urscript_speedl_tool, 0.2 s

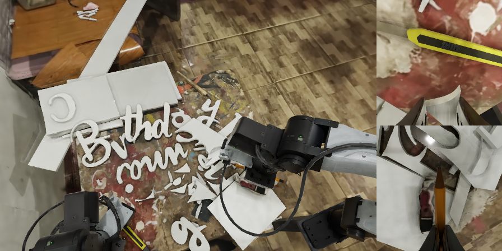R 166 584 142, -6 100 6, 34 -3 94, 7. L -197 647 -33, -1 100 0, 91 1 -42, 28. Camera 695, 0 91 42, 100 0 0

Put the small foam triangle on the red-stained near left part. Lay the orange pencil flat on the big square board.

speedl(in_tool([-0.011, -0.237, 0.003, 0.12, 0.01, -1.13]), a=5) # right
rq_move(251) # right
speedl(in_tool([0.000, 0.000, 0.059, 0.01, 0.01, 0.00]), a=5) # left
rq_move(195) # left
